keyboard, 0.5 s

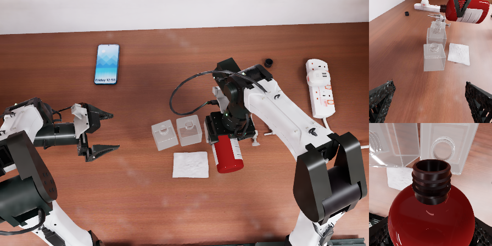R 95 786 286, -18 97 -17, 96 21 18, 65. L -205 777 305, 88 42 21, 24 -1 -97, 86. Camera 899, -1 92 39, 100 1 0

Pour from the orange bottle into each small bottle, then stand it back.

R> d1 r1 x11
